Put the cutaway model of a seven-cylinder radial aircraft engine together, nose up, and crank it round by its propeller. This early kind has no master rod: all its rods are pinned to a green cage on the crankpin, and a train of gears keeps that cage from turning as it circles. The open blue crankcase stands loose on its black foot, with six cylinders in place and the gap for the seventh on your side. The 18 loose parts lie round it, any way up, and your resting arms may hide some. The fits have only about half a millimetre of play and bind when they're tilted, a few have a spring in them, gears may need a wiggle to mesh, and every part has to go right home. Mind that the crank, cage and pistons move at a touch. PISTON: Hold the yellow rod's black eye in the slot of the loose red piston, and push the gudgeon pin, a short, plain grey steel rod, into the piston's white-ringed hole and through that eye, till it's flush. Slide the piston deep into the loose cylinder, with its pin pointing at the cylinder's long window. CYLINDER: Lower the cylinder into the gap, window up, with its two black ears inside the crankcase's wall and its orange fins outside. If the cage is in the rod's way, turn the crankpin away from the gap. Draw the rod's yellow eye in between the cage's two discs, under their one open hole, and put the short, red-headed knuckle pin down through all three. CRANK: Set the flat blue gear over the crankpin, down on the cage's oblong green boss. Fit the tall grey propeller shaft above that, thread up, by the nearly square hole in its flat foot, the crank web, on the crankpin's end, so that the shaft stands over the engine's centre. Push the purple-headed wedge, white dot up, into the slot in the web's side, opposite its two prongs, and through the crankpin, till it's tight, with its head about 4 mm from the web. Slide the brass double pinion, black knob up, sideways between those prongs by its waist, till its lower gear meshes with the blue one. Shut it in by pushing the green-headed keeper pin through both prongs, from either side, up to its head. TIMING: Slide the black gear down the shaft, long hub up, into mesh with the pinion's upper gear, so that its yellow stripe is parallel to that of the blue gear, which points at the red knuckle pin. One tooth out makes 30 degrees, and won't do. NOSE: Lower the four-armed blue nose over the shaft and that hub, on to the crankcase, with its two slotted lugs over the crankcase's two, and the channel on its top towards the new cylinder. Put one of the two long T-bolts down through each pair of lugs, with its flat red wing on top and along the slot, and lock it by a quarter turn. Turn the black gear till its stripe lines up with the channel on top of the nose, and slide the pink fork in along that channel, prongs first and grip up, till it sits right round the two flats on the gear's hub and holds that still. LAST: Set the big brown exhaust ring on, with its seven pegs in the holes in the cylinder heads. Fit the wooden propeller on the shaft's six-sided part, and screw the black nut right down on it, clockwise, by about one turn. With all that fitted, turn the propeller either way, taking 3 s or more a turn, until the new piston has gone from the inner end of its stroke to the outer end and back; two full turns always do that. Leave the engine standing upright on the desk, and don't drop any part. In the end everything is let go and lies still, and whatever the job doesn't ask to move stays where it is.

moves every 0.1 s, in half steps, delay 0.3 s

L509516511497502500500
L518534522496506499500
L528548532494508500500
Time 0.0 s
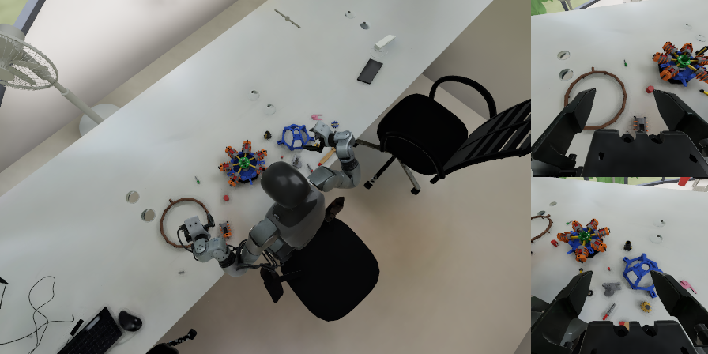C572 R543758376424557531543508590082e586755331 L433760293471558576593498538082e472760247

L529552536493510502500
L533562540490510502500
L538570547489512503500
L542576551489514503500
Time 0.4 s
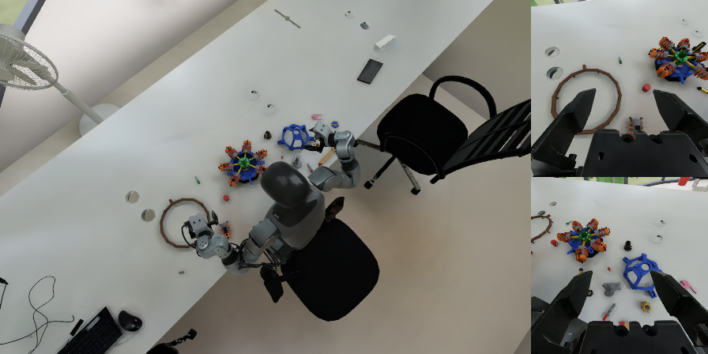C572 R543758376424557531543508590082e586755331 L437768298476560576594496533082e476764249

L542576551489514503500e534520508
L531552537492512503490e520510502
L522530526496508502490
L510512512499504501479
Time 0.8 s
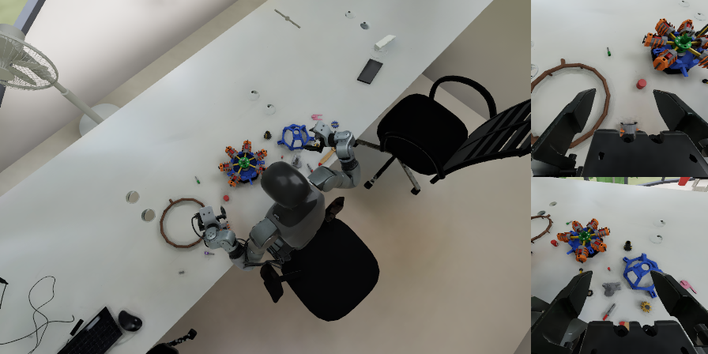C572 R543758376424557531543508590082e586755331 L443781306480565573596498528082e481768251

L503506506500502500484
L501502501500500500476
L500500500500500500484
L510518512497504500490
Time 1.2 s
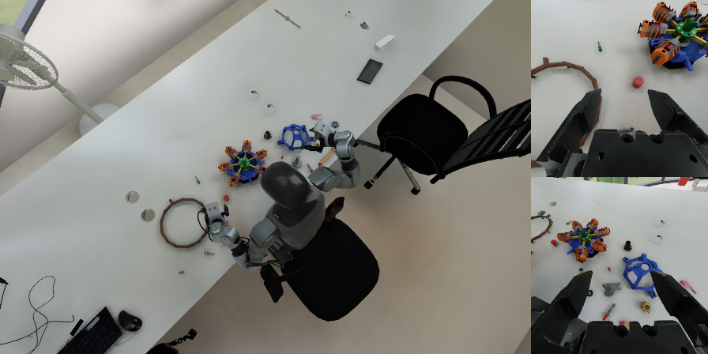C572 R543758376424557531543508590082e586755331 L446785309482566573597499525058e483770252

L520536525494506500500
L531554537494510500500
L532560539492510500500
L532558536492510500500
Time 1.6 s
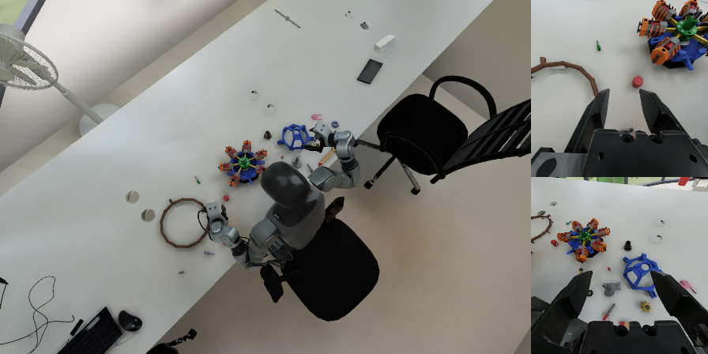C572 R543758376424557531543508590082e586755331 L448787311484567572597498523041e484770252

L531554535492508500500
L519532524497506500500
L509514514
L500502506
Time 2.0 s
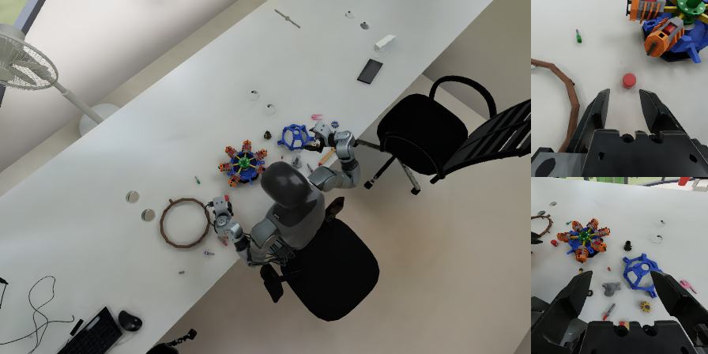C572 R543758376424557531543508590082e586755331 L453798316489571569598498518041e486772254

L500500503
L500498503
L500498503
hold
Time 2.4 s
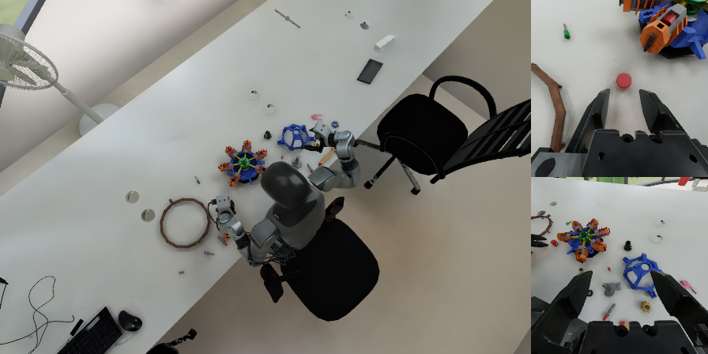C572 R543758376424557531543508590082e586755331 L454800318490571569599498517041e487773255

hold
hold
hold
L497506511500500503500
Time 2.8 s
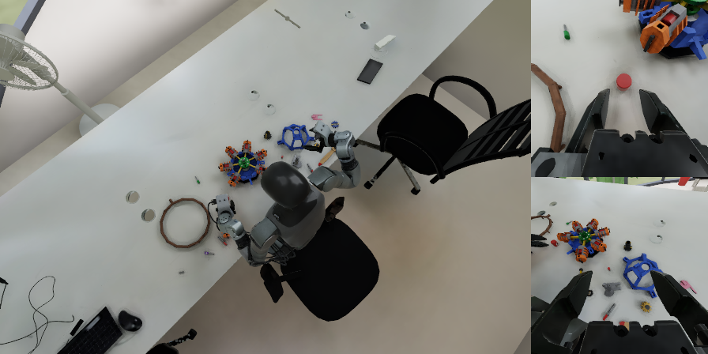C572 R543758376424557531543508590082e586755331 L454800318490571569599498517041e487773256

L496514521
L495520523
L498520517
L496516513
L497514511
L499512510
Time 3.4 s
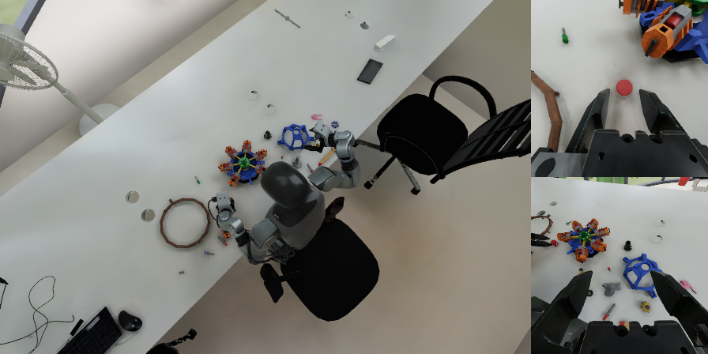C572 R543758376424557531543508590082e586755331 L453802321489571570599499517041e487774258

L499512510
L499512510
L497512509
L499508504
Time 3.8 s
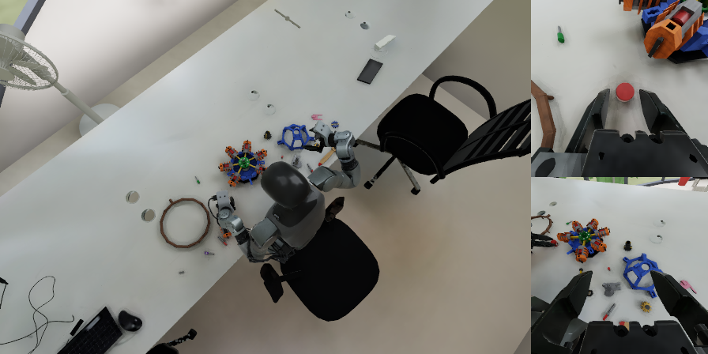C572 R543758376424557531543508590082e586755331 L453804323489571570599499517041e487774260

L500504503
hold
hold
L499500501501500501460
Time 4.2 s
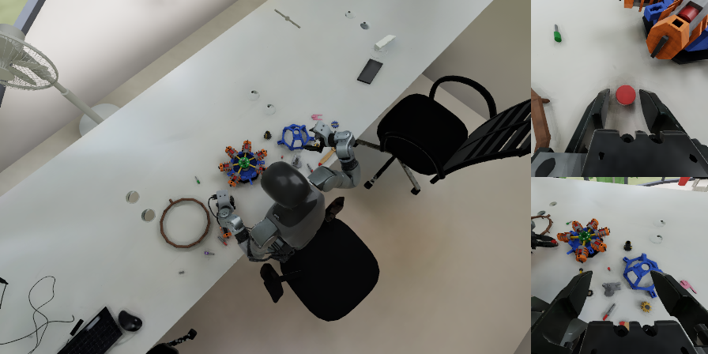C572 R543758376424557531543508590082e586755331 L453805324489571569599500517041e487774260

L499500501501500501460
L500500500500500500473
L500502497500500500476
L500502497500500500476
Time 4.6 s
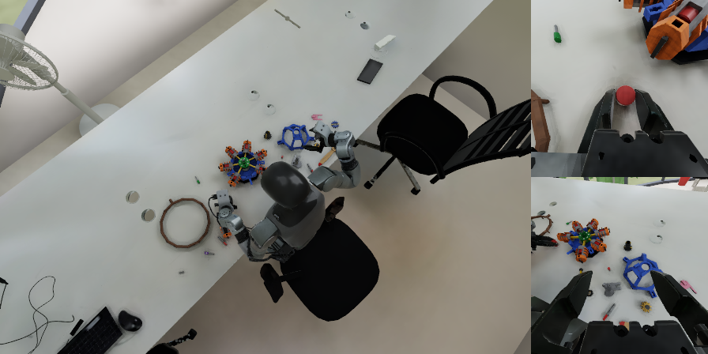C572 R543758376424557531543508590082e586755331 L453805325488570570599500517025e487774260

L500500500500500500476
hold
hold
hold
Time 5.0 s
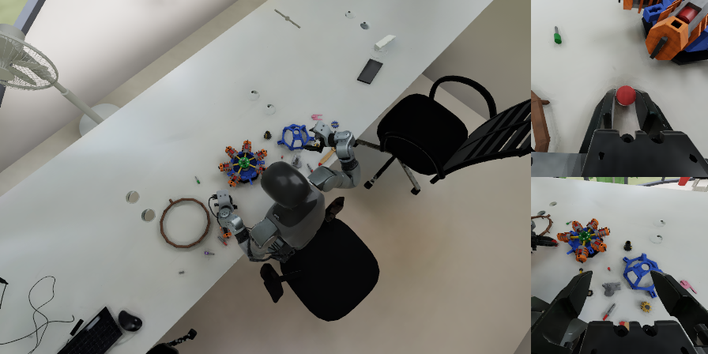C572 R543758376424557531543508590082e586755331 L453805325488570570599500516025e487774260

hold
R477498489504492507500 L500476500500500497490
R456498477510482512500 L503450500501500496490
R434496465516472518500 L507436507511504483490
R427494461520468519500 L513440512518506470490
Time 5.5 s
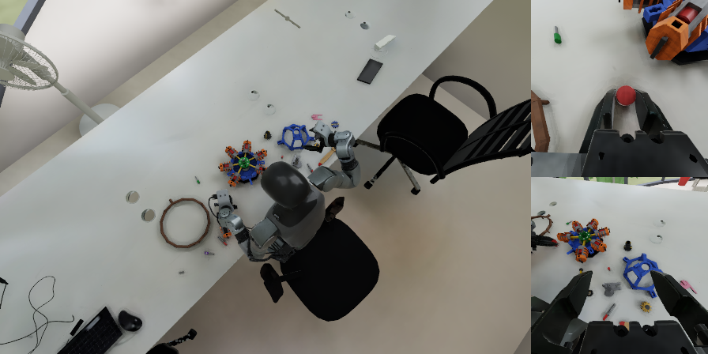C572 R542759376423556531542508590082e585757330 L453805324488571569598499517025e486774261

R408494451523462525500e478526471 L519450515520506461490
R394494443528456529500e478524468 L519454515522506460490
R401492444523458528500 L523454516523508453490
R418490455520464525500 L523452519526508447490
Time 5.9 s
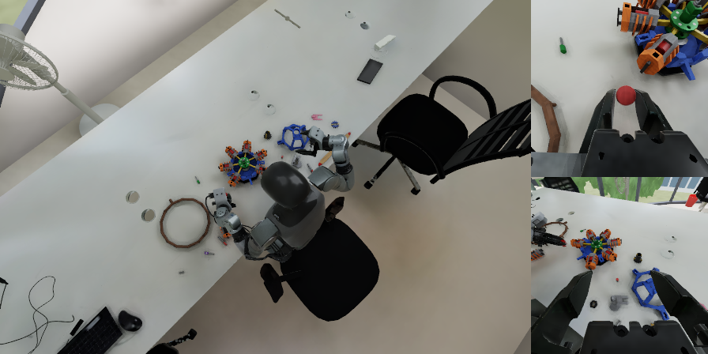C572 R530758371413543523527503596082e581762327 L454795326499567575598485515025e482774263

R454494473513478512480 L526446522530510443490
R478498488506490506480 L526442522531510441490
R493498496501496501472e513492501 L530438523531510438490
R494498497501498501482e513490501 L529436525532510437490
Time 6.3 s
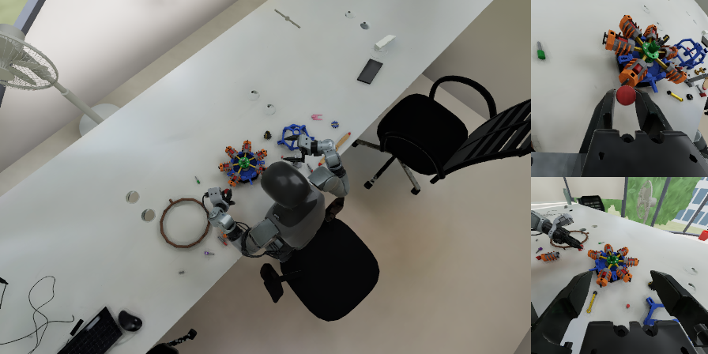C572 R517757363404528508507495600074e578765324 L458787329519553583590456507025e478773268

R483498489503492506482 L530434523532510434490
R471496481504488510490 L527434523534512433490
R438498466515474519495 L526434522532512437490
R408496451523462528500 L525436521533510440490
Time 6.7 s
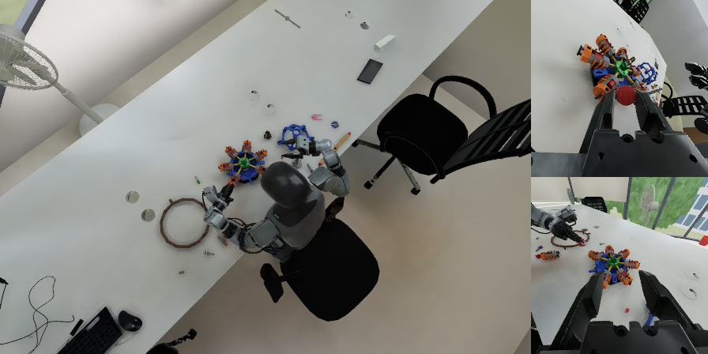C572 R516757363404528508506494600043e577765324 L462777334538526589568427492025e476773273

R383496438529452536500 L526436519533510443490
R375496428532448536500 L525432521534510444490
R388498432529452533500 L522436521531510450490
R404500439525458529500 L519438518530508454490
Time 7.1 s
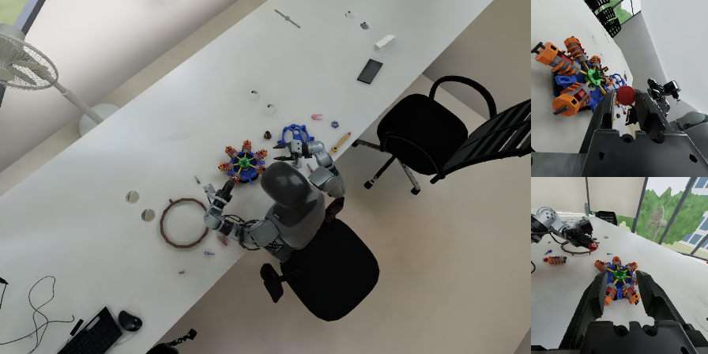C572 R502756357401512491489483598039e571768325 L466768337546496589537410477025e476773277

R421502447519464524500 L516442515529508455490
R430500452518468522500 L514444514527508457490
R457500467512480514500 L509460508521506473490
R481498479506490508500 L503474503512502487490
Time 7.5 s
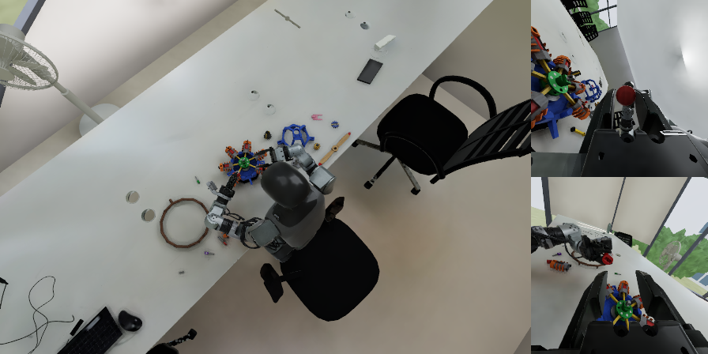C572 R484756347405498468471464589039e560772329 L470760341544470584509408462025e478773279

R497496489 L499484501507500498490
R498492493 L500488500
R498494493 L500488500
R498494493 L500488500
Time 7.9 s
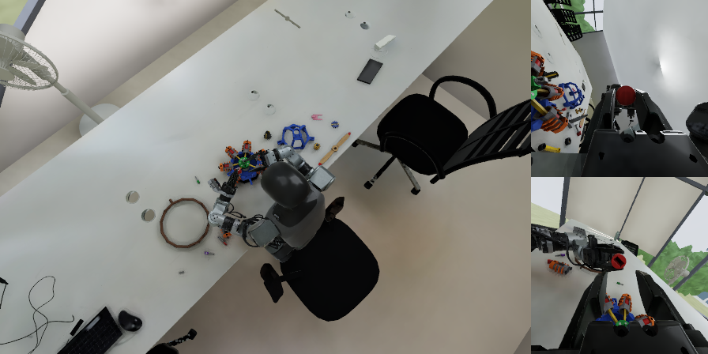C572 R479757344408495461466459584039e555772331 L471756342541459581498410456025e479774281

R498494496 L500490500
R500494497 L500494500
R501496499
R501496499
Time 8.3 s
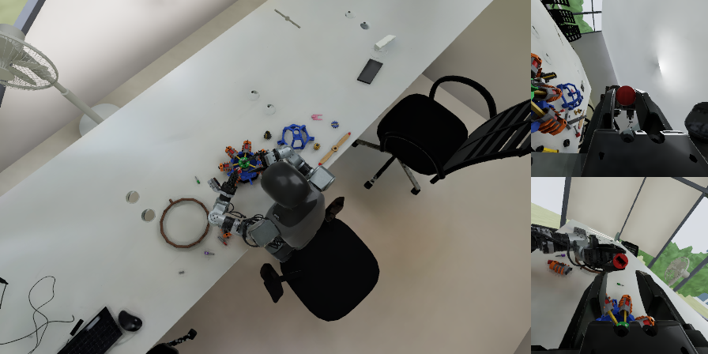C572 R479757344408495460466458584039e555772331 L471755342541458581498411454025e479774281

hold
hold
hold
hold
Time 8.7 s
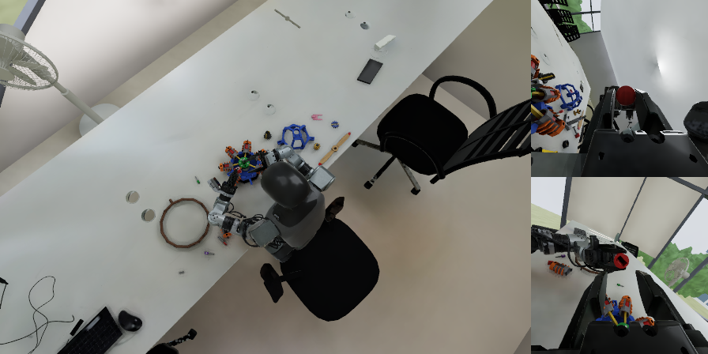C572 R479756343409494460466458584039e554772331 L471754342541457580498411454025e479774281

hold
R491498497
R484498493
R480498492
R480500492
R481500493500498497500
R487502496
R489502497
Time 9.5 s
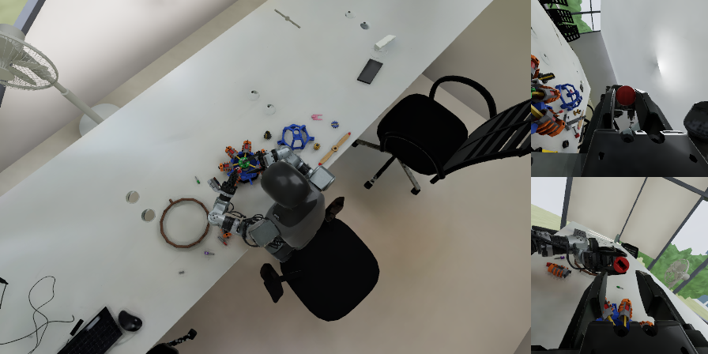C572 R476755342409493459466458584039e553772332 L471754342541457580498411454025e479774281

R489504497
R487502496
R487502496
R487502496
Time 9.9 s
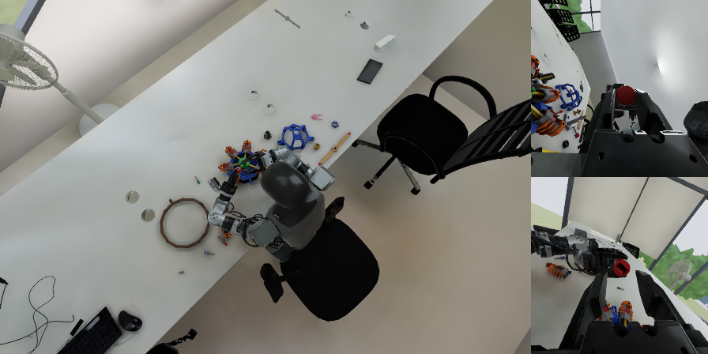C572 R475755341409494458465458583039e552772332 L471754342541457580498411454025e479774281

R487502496
R489502497
R489502497
R490504499
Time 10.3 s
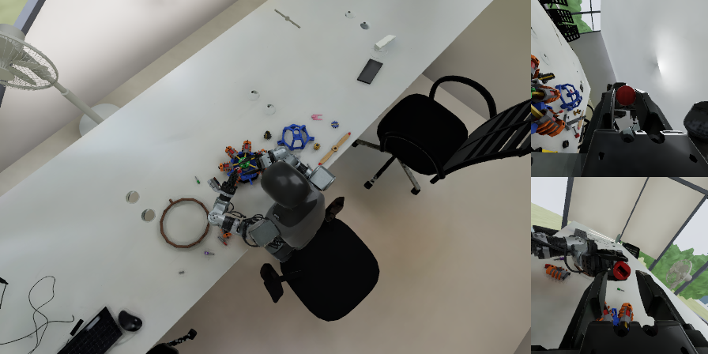C572 R473755340409494458465458583039e551772332 L471754342541457580498411454025e479774281

R490504499
R490504499
R489502497
R489504497
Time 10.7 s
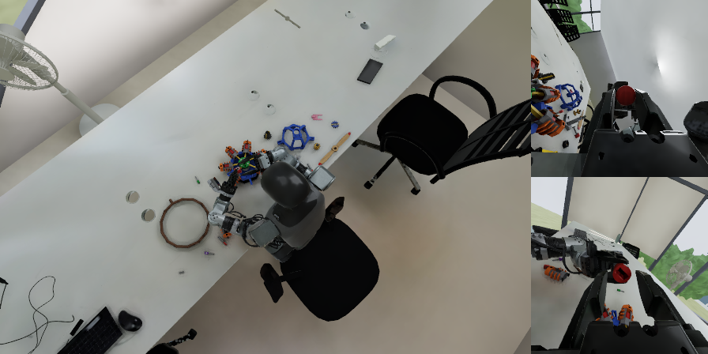C572 R472755340409494458465458583039e550772332 L471754342541457580498411454025e479774281

R487504496
R487504496
R490502499
R494502500
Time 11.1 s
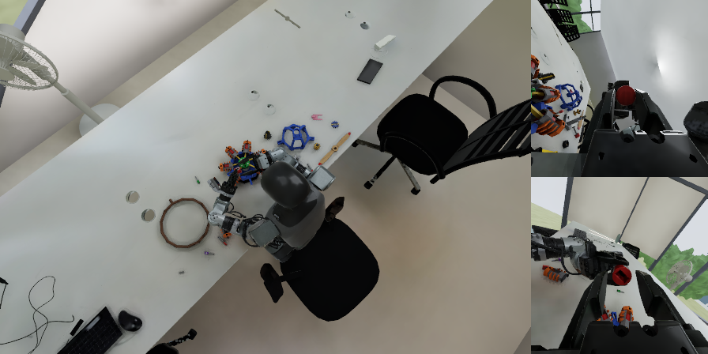C572 R471755339409494459465458583039e549772332 L471754342541457580498411454025e479774281

R494504500
R496504502
R496502502
hold
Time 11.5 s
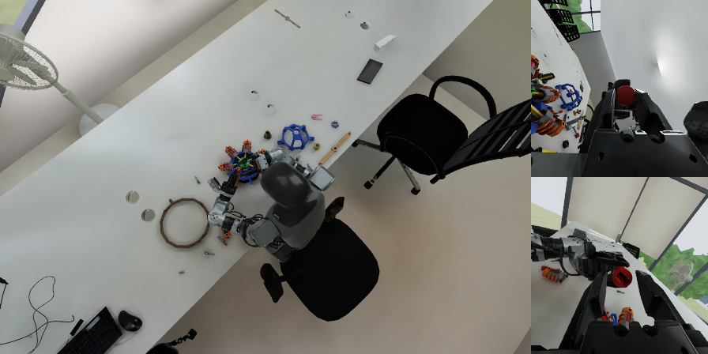C572 R470755339409494458465458584039e548772332 L471754342541457580498411454025e479774281

R497502500500500500462
R500502500500500500462
R500500500500500500475
R500500500500500500475
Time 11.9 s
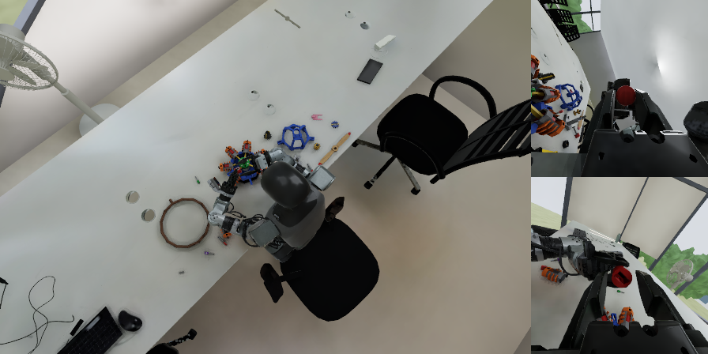C572 R470755339409495458464458583025e548772332 L471754342541457580498411454025e479774281

R500500500500500500476
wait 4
L500500500500500500514
L500500500500500500505
hold
hold
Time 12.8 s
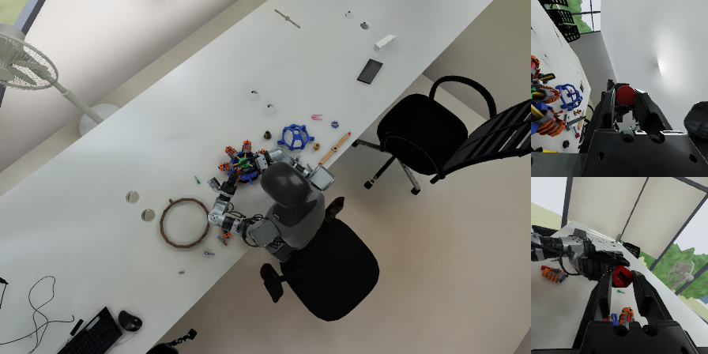C572 R470755339409495458464458584025e548772332 L471754342541457580498411454026e479774281

hold
hold
hold
L500500500500500500504
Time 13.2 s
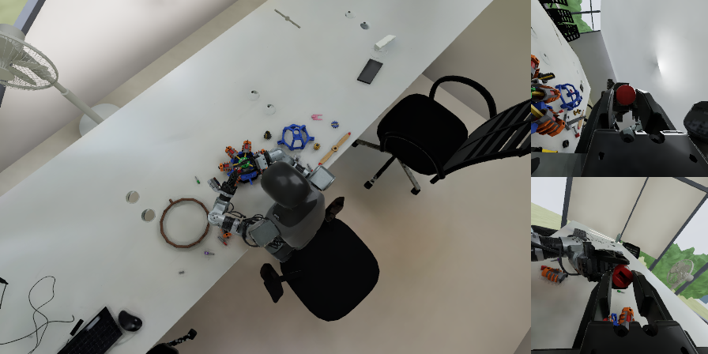C572 R470755339409495459464458584025e548772332 L471754342542457580498411454030e479774281

L500500500500500500505
hold
hold
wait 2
L493508487
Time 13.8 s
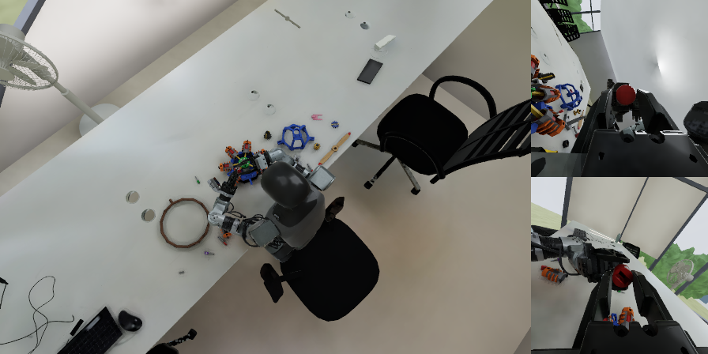C572 R470755339409495459464458584025e548772332 L471754342542457580498411454034e479774280

L487514476
L484522471
L491518480
L493514485e485494464
L493514485e484492462
L490510482
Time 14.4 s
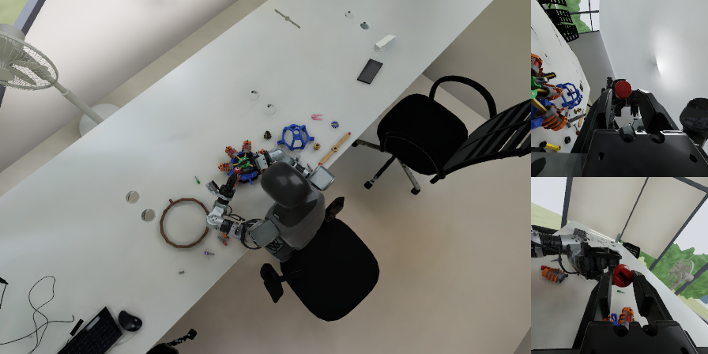C572 R470755339409495458464458584025e548772332 L469756337542456580498412453034e477773276

L493506487
L491508486
L493512487
L493514487e487490471
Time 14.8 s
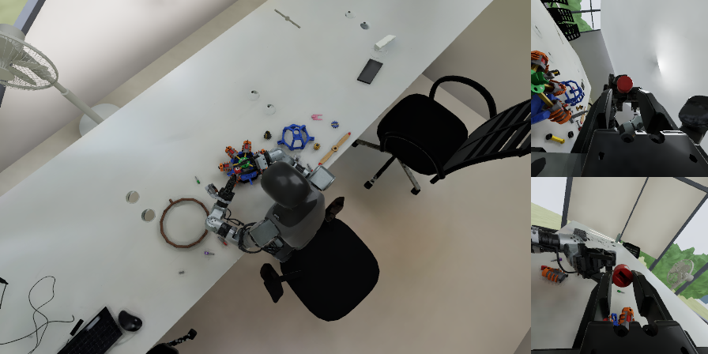C572 R470755339409495458464458584025e548772332 L468757335542457580498412453034e475772272

L491512489e485488472
L493504490
L497500497
L496502496
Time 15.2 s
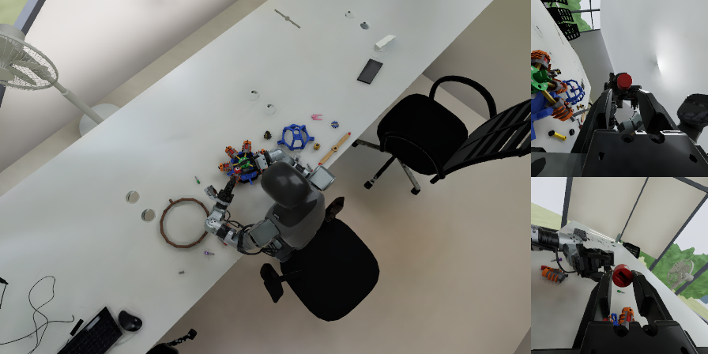C572 R470755339409495458464458584025e548772332 L467759333543458580499411454034e474771269

L496504496
L496504496
L497502497
hold
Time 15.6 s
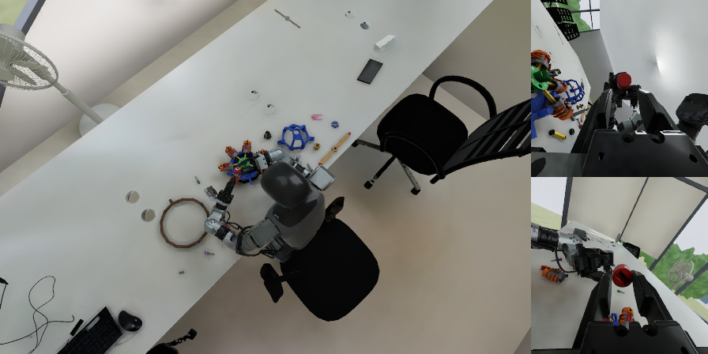C572 R470755339409495458464458584025e548772332 L467759333542457580498412453034e473770268

hold
hold
hold
hold
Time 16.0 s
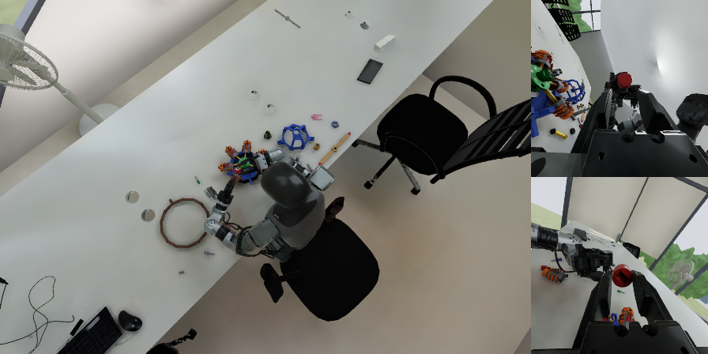C572 R470755339409495458464458584025e548772332 L467759333542457580498411454035e473770267

R513514493507496490490 L496506490492504512500
R522528485516490480490 L492510482482508524500
R532540478522486471490 L491516475474510533500
R533546477525484468490 L492516476473512535500
R539552474527482463490 L489520471470514540500
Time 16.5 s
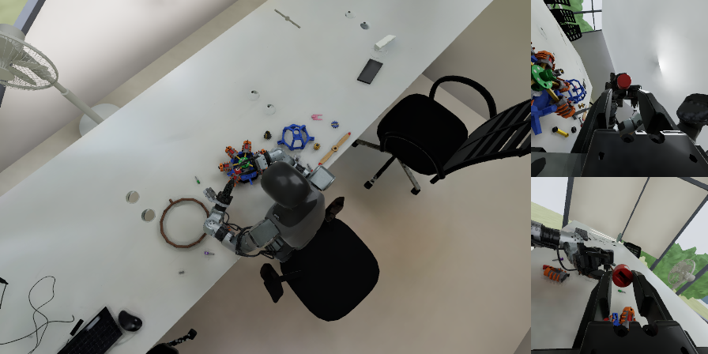C572 R471757338410500456460457581025e549772333 L465760331545464582503409458034e471768266

R543556472532482461490 L488524466466516545500e454436467
R550564468534480455490 L485528461460516550500e455428466
R554568466537478452490 L483526459460518553500
R559572467540476450490e525472549 L485522461463518553500
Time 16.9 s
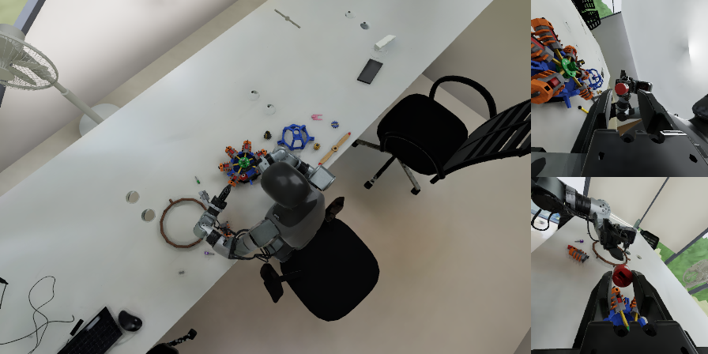C572 R478765333419526448442455568025e554771337 L463763325557492582523406475034e464760261

R559570467541476448490e515468556 L479528458460516553500
R560572466541476448490 L481526462463514548500
R559570465537478450490 L481522465467512543500
R557570472538480451490 L482520469471512539500e490448490
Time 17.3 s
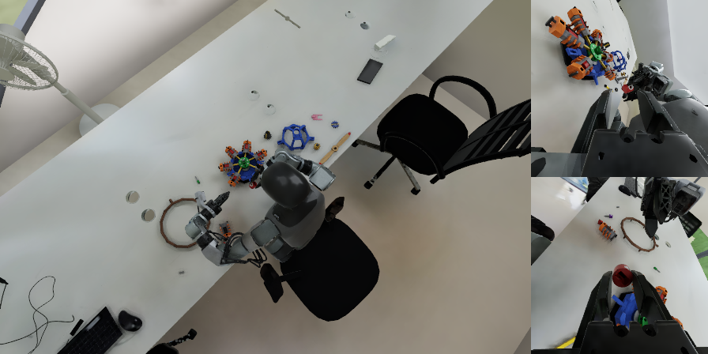C572 R488777327441560446420462546025e557768343 L460767318561530573550414493034e458748256

R555566475539480454490e457474539 L479520469473510537500e493448490
R549558478536484460490e449474537 L487512482482506524500
R549556480532486461490 L497506494493502510500
R543552481526488464490 L496500502
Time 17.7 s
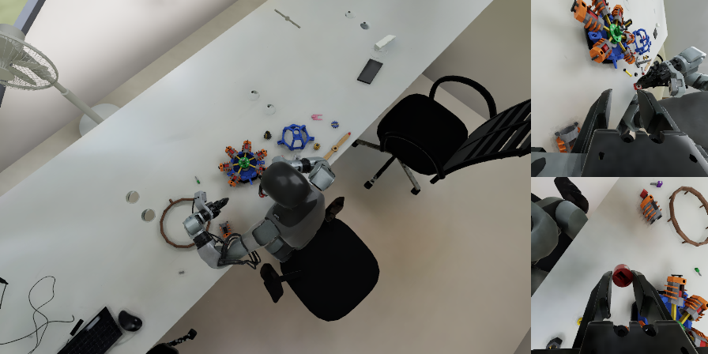C572 R497788320469584455405479525025e553764350 L457771312556558559570429504035e456741255

R538548486528488468490 L493498502
R524532495519496480490 L493498502e500486497
R513518501510502490490 L492498500e500486497
R500506506 L493498502
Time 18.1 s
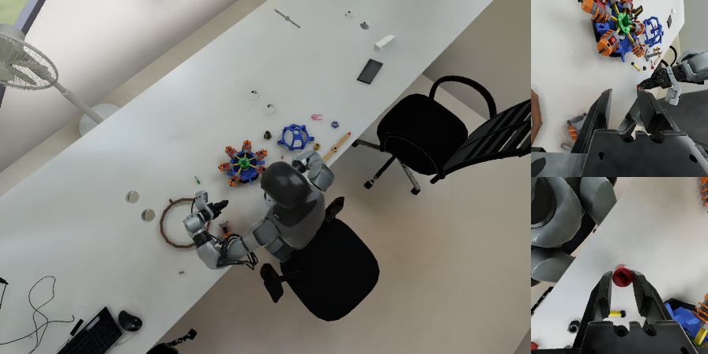C572 R505796316494595469401497511025e544760354 L457772311555562556572431505034e455737254

R493500507 L496498504
R492498506 L496498502
R490498504
R492498506
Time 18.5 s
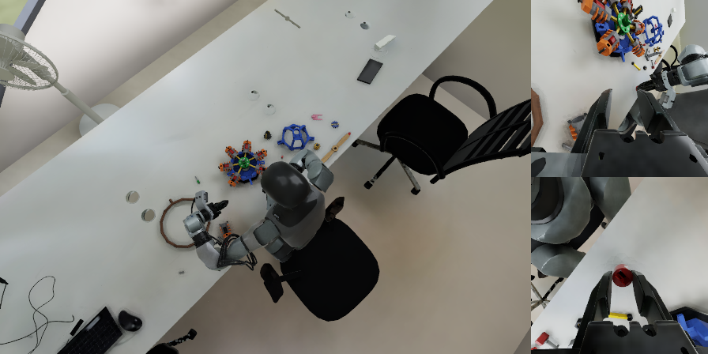C572 R507798315499596473400502509025e540759354 L457771311555562556573432504034e455736254

R493498504
R496498502
hold
hold
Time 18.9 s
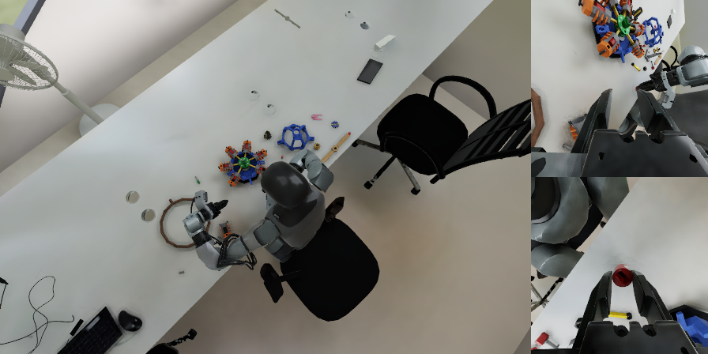C572 R506798316498596473401501511025e540759354 L457771311554562557573432504034e455736254

hold
R500504500
R500506503
R500510500
R501510499e495488509
R503510497e493486513
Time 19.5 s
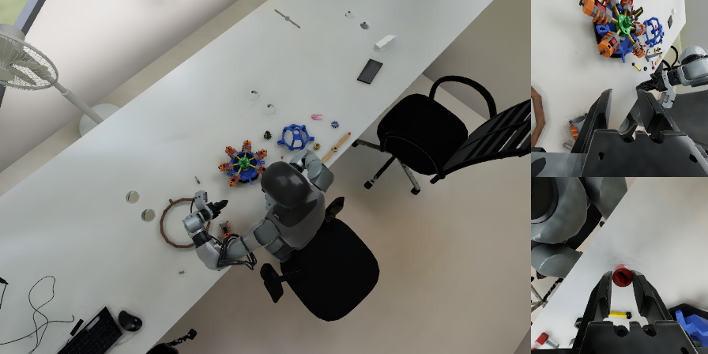C572 R506798316497596474401501512025e540759354 L457771311554562557573432505035e455736254

R508512497
R508510494
R506510497
R506512497e495488509
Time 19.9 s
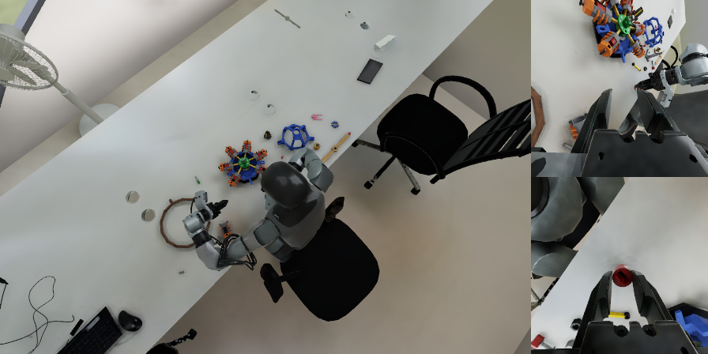C572 R506800317497596474401500512025e539758355 L457771311554562557573432505035e455736254

R506512497e492486512
R510512498
R508512497
R504510498
